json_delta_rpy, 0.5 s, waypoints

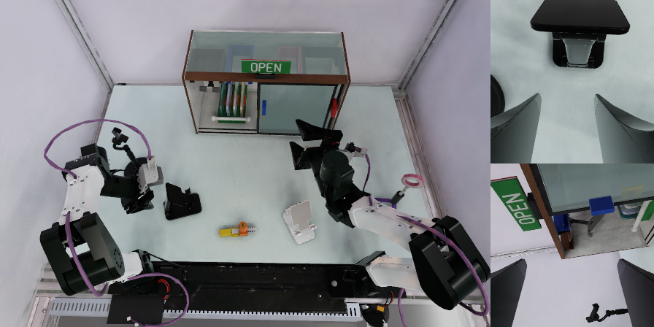R 354 -116 231, 98 19 -9, -11 10 -99, 86. L 217 309 100, 24 -59 -77, -94 -33 -4, 51. Camera -169 6 955, 51 2 -86, 2 -100 -2

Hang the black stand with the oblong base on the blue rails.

{"right": {"position": {"x": 0.0, "y": 0.0, "z": -0.1}, "rotation": {"roll": -0.1, "pitch": 0.1, "yaw": 0.0}}, "left": {"position": {"x": 3.4, "y": -38.4, "z": -38.5}, "rotation": {"roll": -1.2, "pitch": 1.7, "yaw": -3.2}}}
